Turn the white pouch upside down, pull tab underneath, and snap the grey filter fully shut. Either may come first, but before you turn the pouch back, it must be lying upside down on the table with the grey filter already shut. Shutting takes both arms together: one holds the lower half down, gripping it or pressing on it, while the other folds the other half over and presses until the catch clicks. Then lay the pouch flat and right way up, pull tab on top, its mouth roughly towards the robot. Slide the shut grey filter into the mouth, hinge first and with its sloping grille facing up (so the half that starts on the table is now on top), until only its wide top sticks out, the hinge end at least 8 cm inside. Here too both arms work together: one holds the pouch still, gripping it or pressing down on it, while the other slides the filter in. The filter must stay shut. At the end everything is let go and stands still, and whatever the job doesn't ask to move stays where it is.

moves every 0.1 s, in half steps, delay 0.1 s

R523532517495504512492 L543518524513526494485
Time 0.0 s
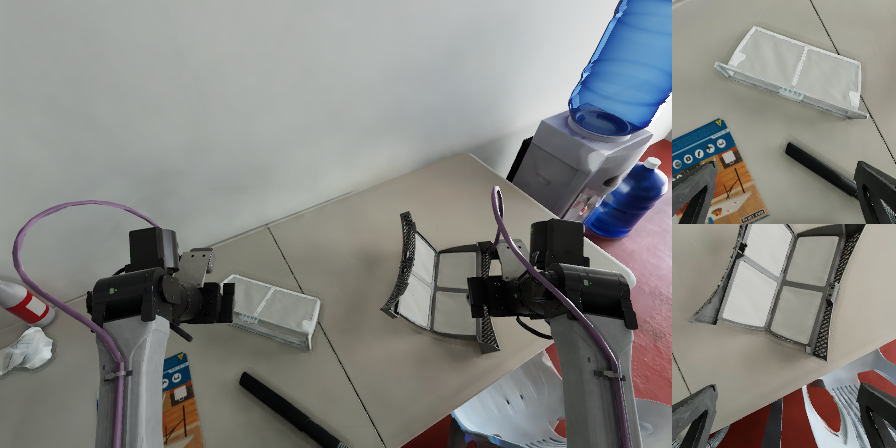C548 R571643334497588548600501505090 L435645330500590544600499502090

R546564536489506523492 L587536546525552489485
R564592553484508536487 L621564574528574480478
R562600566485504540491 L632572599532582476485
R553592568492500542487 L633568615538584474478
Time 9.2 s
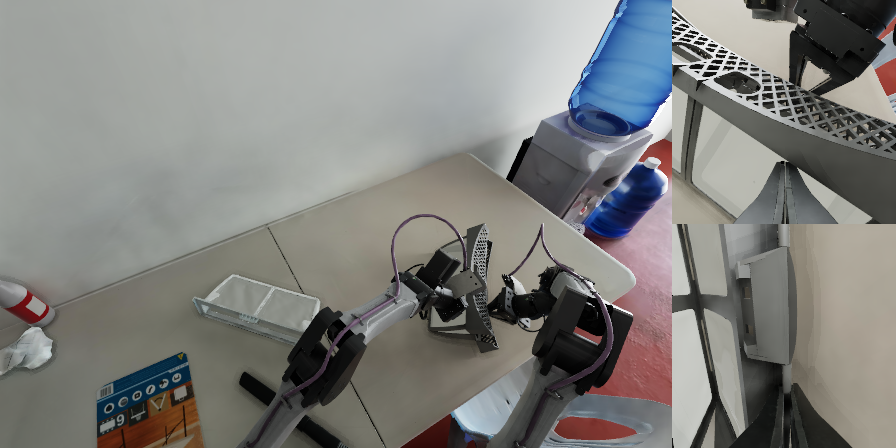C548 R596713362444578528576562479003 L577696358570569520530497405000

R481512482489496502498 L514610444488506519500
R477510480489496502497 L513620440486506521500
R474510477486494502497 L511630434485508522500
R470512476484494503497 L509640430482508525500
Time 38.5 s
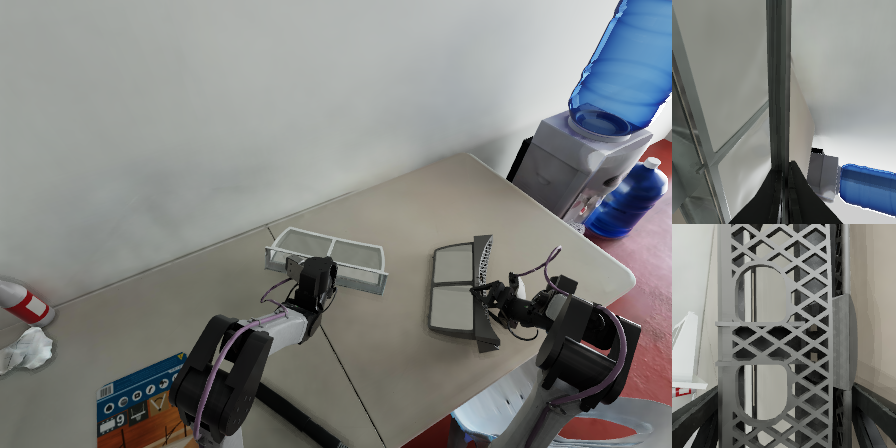C548 R591706368439554559557581485078 L491678385517535592520407531003

R501480507508500512490 L502408490531526618498
R501480507508498512490 L502432490529526625498
R501480507508498512490 L500436492530526626498
R501480507508498512490 L499426496532524625498
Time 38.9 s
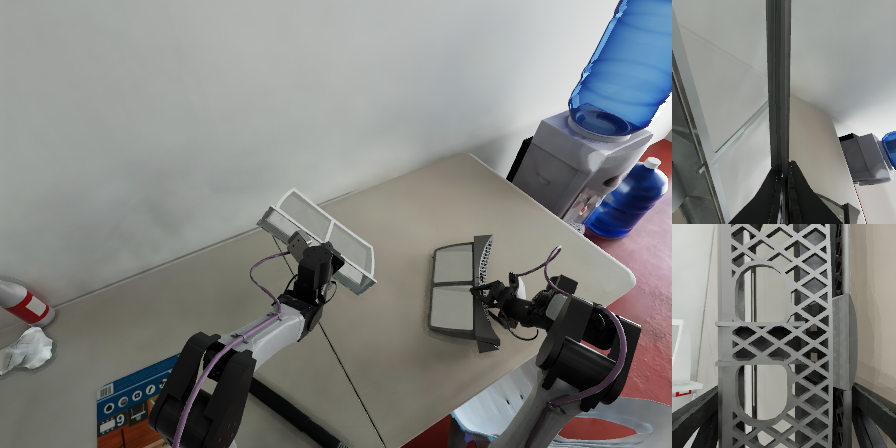C548 R591706368439554559557581485078 L491666384514530594568428513003

R501480507508498512490 L500424497533524626498
R501480507508500512490 L503426497532524625498
R501482507508500509490 L504454499526526627498
R500482506507500507490 L504478502520524630498
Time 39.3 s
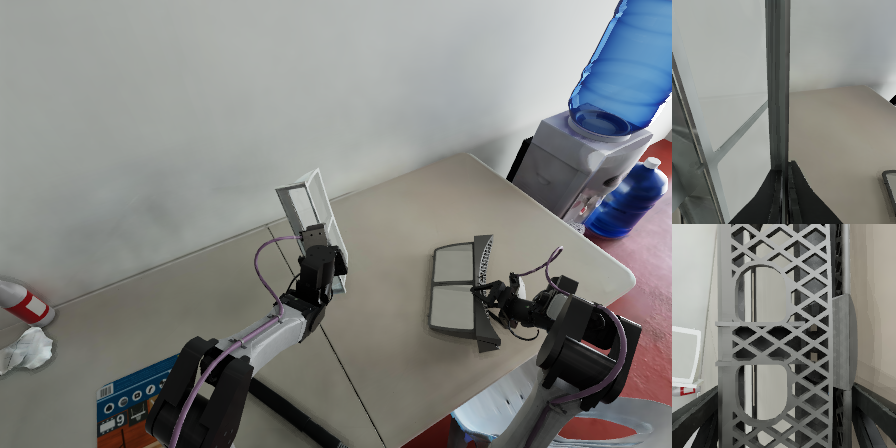C548 R591706368438552559555582485078 L491663383510528596598479496003

R500484506507498505490 L504500504514526630498
R501484507507498505490 L507518505510526631498
R501484507507498505490 L508536506504528631498
R501486507507498505490 L507546505502528630498
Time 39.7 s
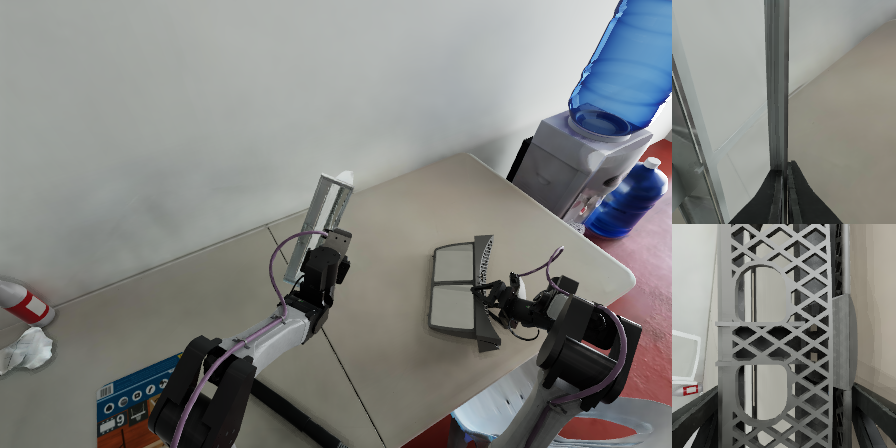C548 R591706368438552559554583484078 L491665383506529596590540482003

R501486507508498503490 L507556502499530627498
R501486507508498503490 L506566500496532624498
R500486506508498503490 L504594499494534619498
R501486507508498503490 L503618497493534611498
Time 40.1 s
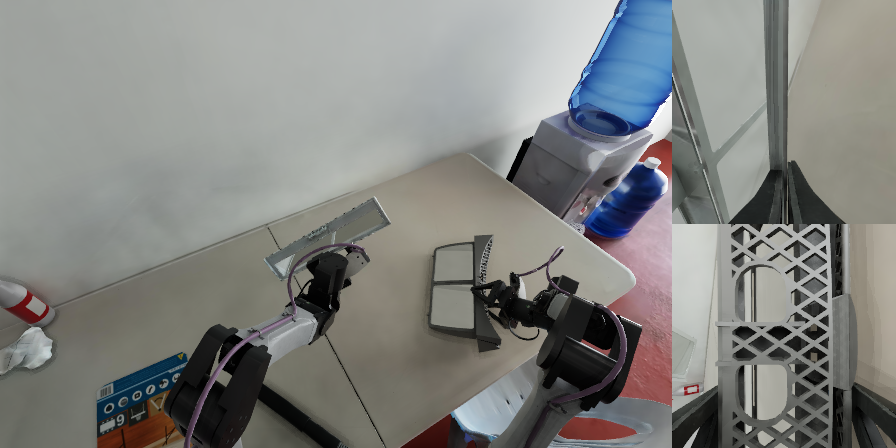C548 R591706369437551559553583484078 L492675383502535594546583468003

R501486507508498503490 L502620496494526583498
R500486506508498503490 L503608497498520558498
R501486507508498503490 L504572502507512529498
R501486507507498502490 L507546507514506512498
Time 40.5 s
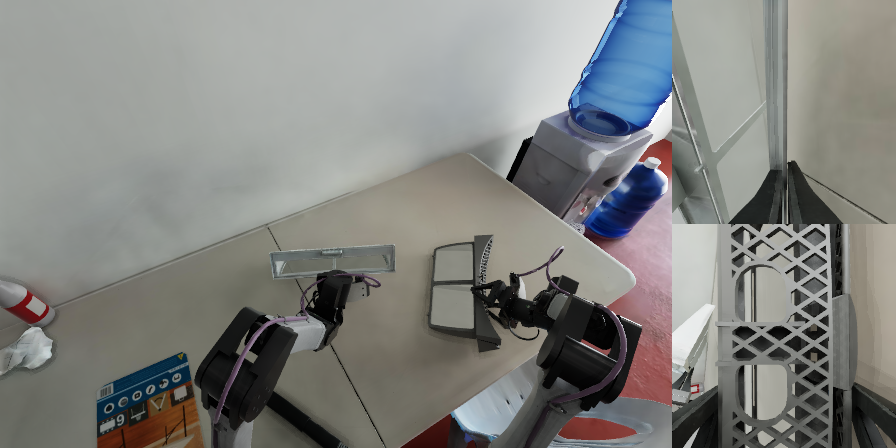C548 R591706369437551559553583484078 L492697381498544590503590456003

R501486507507498502490 L507526507515502502498
R501486507508498503490 L507520505514502498498
R501486507508498503490 L505516503513500496498
R501486507507498502490 L504516502510500496498
